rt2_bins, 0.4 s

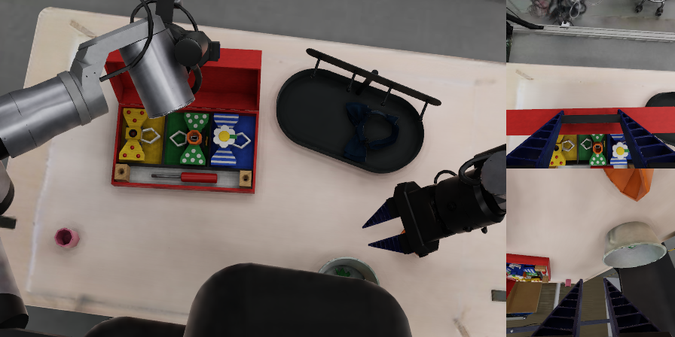R 253 -183 116, -25 58 -78, -91 -42 -1, 31. L 523 186 205, 50 4 -87, 8 -100 0, 76. Camera 137 10 1222, 18 2 -98, 14 -99 0

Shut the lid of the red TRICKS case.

0 128 128 128 128 128 128 180 90 125 135 129 125 128 83
